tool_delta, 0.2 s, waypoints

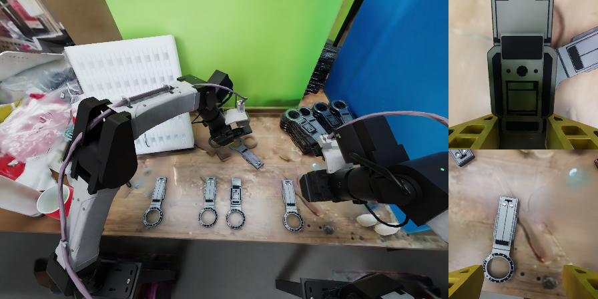R 224 440 177, -4 93 37, 99 -1 13, 59. L -3 537 399, 34 94 8, 27 -2 -96, 32. Camera 587, -2 84 54, 100 2 0

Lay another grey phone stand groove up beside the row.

R500500500500500500501 L512516474496512481468
